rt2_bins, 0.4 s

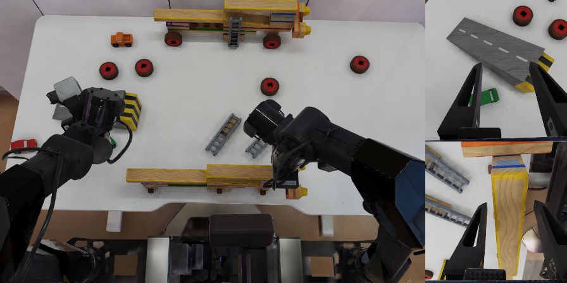R 199 -116 158, -1 0 -100, -100 2 1, 47. L 328 304 203, 68 34 -65, 48 -88 5, 47. Camera -1 33 954, 32 0 -95, 0 -100 0

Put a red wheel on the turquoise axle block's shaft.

0 162 127 141 127 127 182 118 128 128 128 128 128 128 130
